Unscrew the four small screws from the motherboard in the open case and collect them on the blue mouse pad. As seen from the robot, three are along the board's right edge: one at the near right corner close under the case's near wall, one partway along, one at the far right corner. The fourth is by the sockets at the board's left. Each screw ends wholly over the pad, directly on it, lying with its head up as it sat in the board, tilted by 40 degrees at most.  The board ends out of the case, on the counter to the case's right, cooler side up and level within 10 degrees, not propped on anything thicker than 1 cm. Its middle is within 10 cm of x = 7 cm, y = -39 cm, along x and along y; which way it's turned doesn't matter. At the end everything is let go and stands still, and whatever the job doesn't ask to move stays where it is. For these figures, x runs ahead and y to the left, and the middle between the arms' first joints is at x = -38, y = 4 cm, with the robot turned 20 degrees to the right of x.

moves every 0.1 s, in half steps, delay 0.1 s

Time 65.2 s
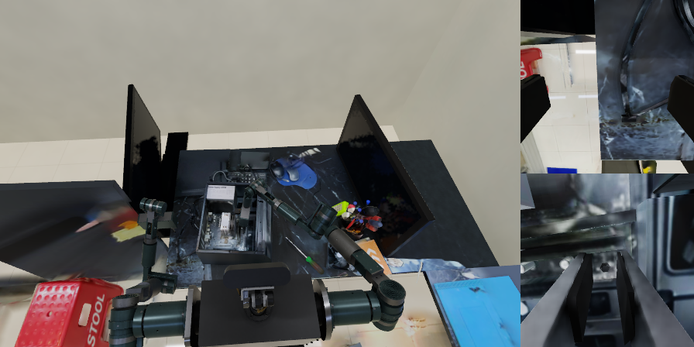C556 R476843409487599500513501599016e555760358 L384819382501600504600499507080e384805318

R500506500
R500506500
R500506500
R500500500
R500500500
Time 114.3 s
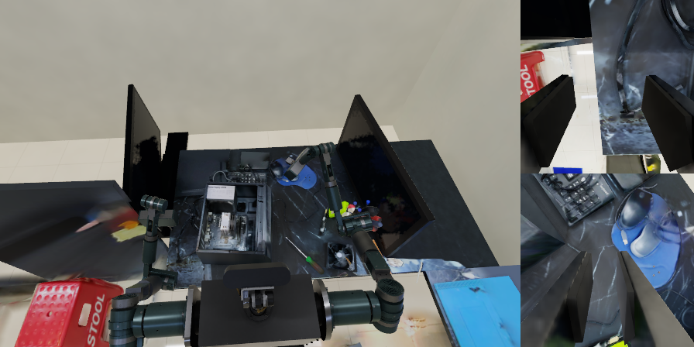C556 R536787448476592530560489579016e585770365 L387813383500600504600500500036e384802323

L546408531504530502490
L548408531502530502500
L538424526504524502500e531450556
L531438522504518502500
L523458515502512500500
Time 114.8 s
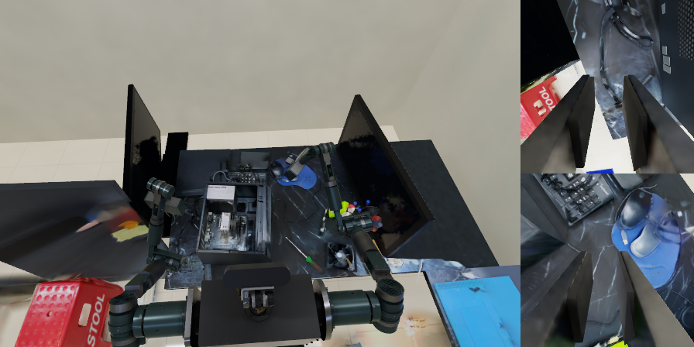C556 R536787448476592530560489579016e585770365 L399792391499600506597502475018e390789339

L515472511500508500500
L508486504
L502496502
hold
hold
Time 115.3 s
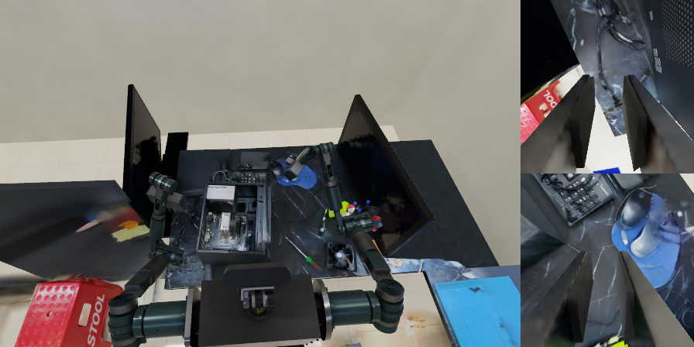C556 R536787448476592530560489579016e585770365 L401787392499600506596503470018e392785344

L512500501502512500500e500500500
L546498501502540502500e504496504
L586500497500570506500e509490511
L617504485499594508500e513486513
L630510470496608508500e517484515
L625516454493608510500e519484515
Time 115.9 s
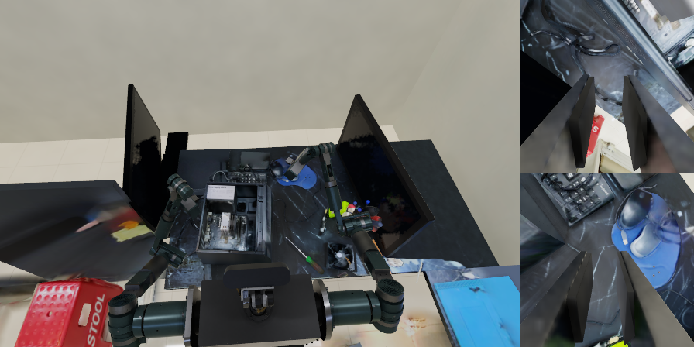C556 R536787448476592530560489579016e585770365 L422787390499600506560505420018e394783346

L608520443491596509500e517486513
L582522445490576507500e513488511
L544514465494546506500e508494506
L515504487498516502500e504498502
hold
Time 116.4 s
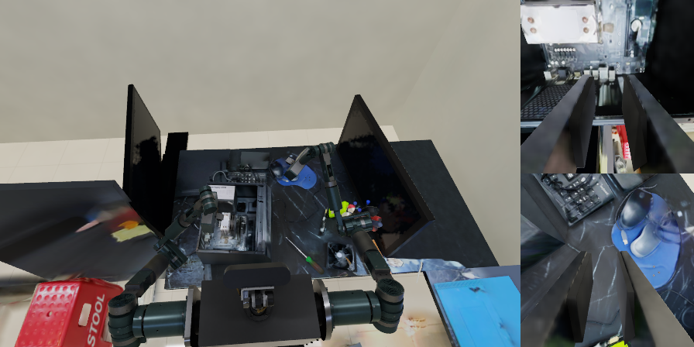C556 R536787448476592530560489579016e585770365 L445792379495600501495500400018e397781348

hold
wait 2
L500530502e491518487
L496602504498496498500e471558454
L486678493e453596415
L474716474e443608388
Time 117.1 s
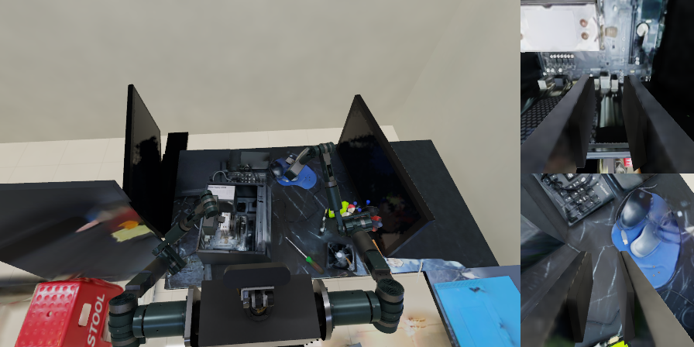C556 R536787448476592530560489579016e585770365 L445806380497600501496501400018e395787342

L468700460498504502500e447590386
L474630462500506504500e465556420
L487552477e488520467
L498510494
hold
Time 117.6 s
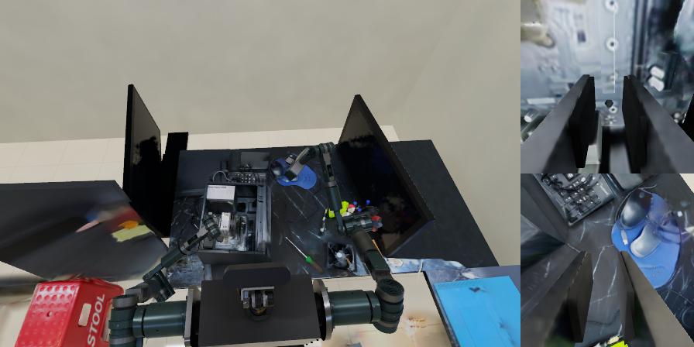C556 R536787448476592530560489579016e585770365 L439841374495600501494501400018e385804323

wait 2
L498502500
L496504498
L496502498
L496502500
L496504500
L496504500e509508489
L496504498e511510489
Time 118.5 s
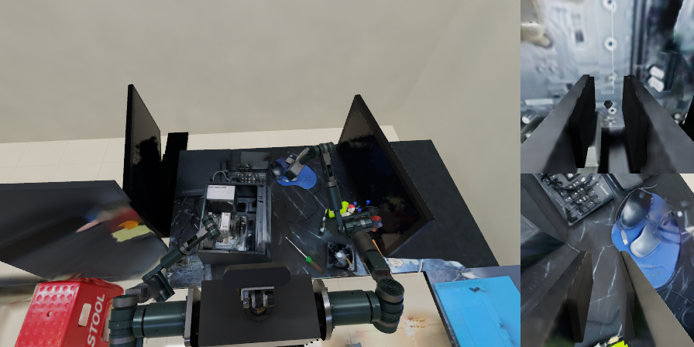C556 R536787448476592530560489579016e585770365 L439841373495600501494501400018e385804322

L498504498
L498502500
L496502500
L496504498
L498504498
L500504500
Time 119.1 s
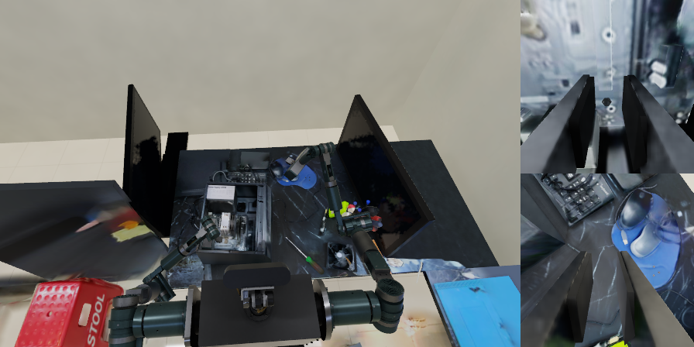C556 R536787448476592530560489579016e585770365 L438842373495600501494501400018e385806320

L500504500
L500506500e508506493
L500506500e511506491
L500506498
hold
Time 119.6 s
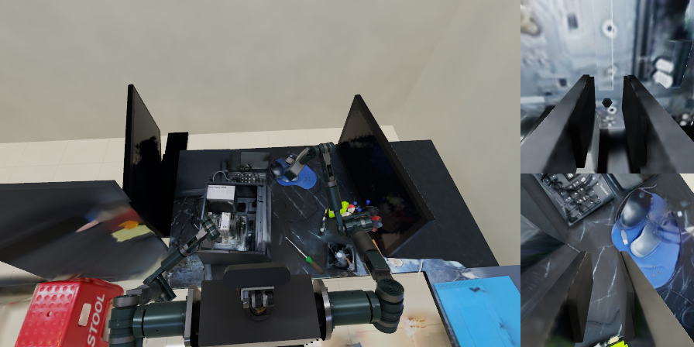C556 R536787448476592530560489579016e585770365 L438843373495600501494501400018e386806319

L500504500
L500504500
L500504500
L500500500
L500500500
L500500500
L500498498
L500496498
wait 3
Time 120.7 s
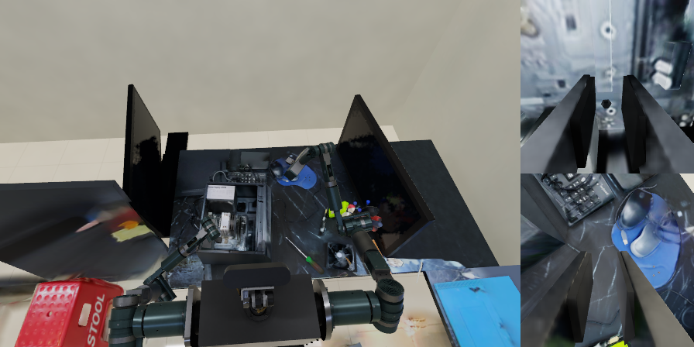C556 R536787448476592530560489579016e585770365 L438844373495600501493501400017e385806319

hold
L496500500500516500495
L494500502500532500495
L494500502500520500492
L498500500500504500493
L500500500500500500495
L500500500500500500495
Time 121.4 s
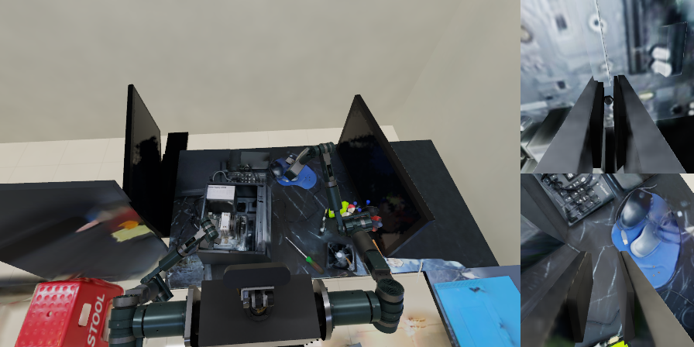C556 R536787448476592530560489579016e585770365 L437843373496600502480501402005e383806319

hold
L500500500500500500504
hold
L500500502500488500500
L500500502500474500500
L502500500500472500500
L502502500500472500500
L500502502498472500500
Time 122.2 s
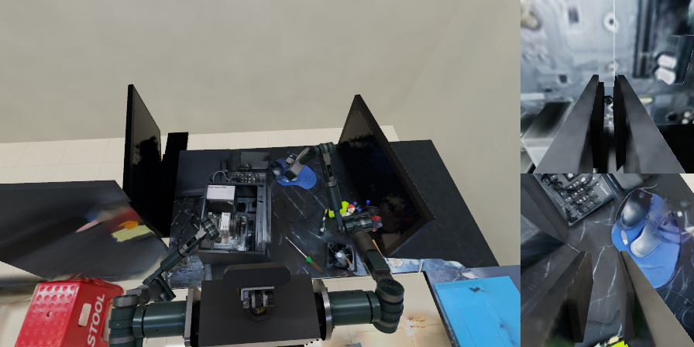C556 R536787448476592530560489579016e585770365 L437843373495600501497501400005e386807319

L502500502498472500500
L502500500500484500514
L500500500500496500507
L498500500
hold
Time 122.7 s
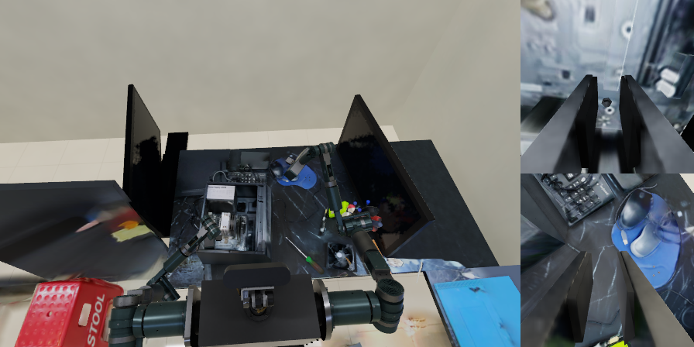C556 R536787448476592530560489579016e585770365 L437843374495600500512500401013e389808318

hold
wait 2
L500500498500514500500
L500500498500526500500
L500500498500528500500
L500500498500528500500
